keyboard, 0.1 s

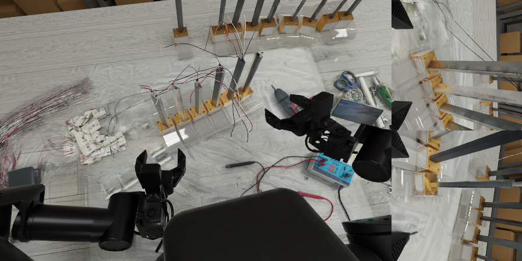R 284 694 305, -41 55 73, 87 0 49, 103. L -110 689 135, -4 54 84, 100 0 4, 103. Camera 838, 0 96 28, 100 0 0

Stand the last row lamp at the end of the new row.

esc
